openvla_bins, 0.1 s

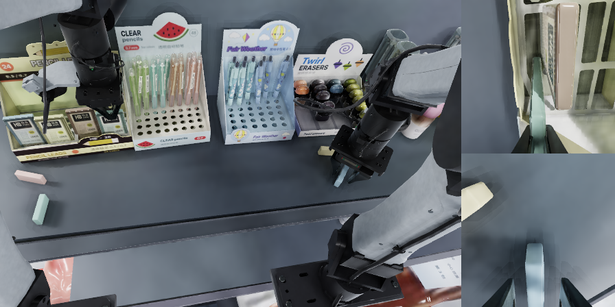R 231 40 661, -11 58 80, 84 49 -24, 31. L -220 -76 591, -10 56 82, -22 -82 54, 9. Camera 554, 9 -57 -82

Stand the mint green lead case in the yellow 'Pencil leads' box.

128 128 128 128 128 128 79 128 128 128 128 128 128 0
